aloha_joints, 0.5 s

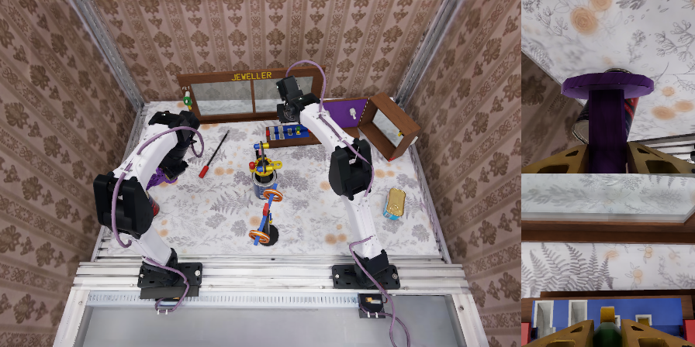R joints 24 134 126 -46 13 15, 554 -85 142, 61 4 -79, 9 -100 2, 14. L joints -16 97 86 -87 -27 24, 286 319 173, -3 47 -88, -63 -69 -35, 20. Camera -172 -22 947, 50 4 -86, 2 -100 -4
[-0.274, 1.693, 1.502, -1.511, -0.466, 0.424, 0.21, 0.419, 2.338, 2.200, -0.799, 0.230, 0.270, 0.15]

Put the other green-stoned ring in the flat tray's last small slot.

[-0.214, 1.644, 1.375, -1.556, -0.701, 0.783, 0.00, 0.412, 2.377, 2.201, -0.843, 0.208, 0.280, 0.00]
